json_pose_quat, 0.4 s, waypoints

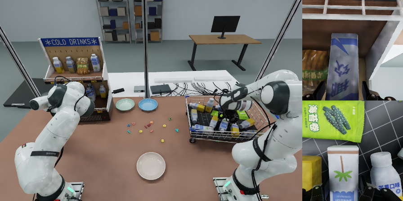R 416 -598 147, 1 -1 -100, -54 -84 0, 58. L 703 736 236, 87 1 -48, -2 100 0, 69. Camera -361 8 996, 79 -3 -61, -4 -100 0
{"right": {"position": [0.416, -0.598, 0.147], "rotation": [0.001, 0.960, -0.280, 0.004], "gripper": 0.058}, "left": {"position": [0.703, 0.736, 0.236], "rotation": [0.507, -0.006, 0.862, 0.005], "gripper": 0.069}}

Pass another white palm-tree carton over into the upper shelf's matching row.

{"right": {"position": [0.421, -0.598, 0.129], "rotation": [0.000, 0.960, -0.279, 0.000], "gripper": 0.017}, "left": {"position": [0.662, 0.738, 0.255], "rotation": [0.507, -0.004, 0.862, 0.008], "gripper": 0.076}}
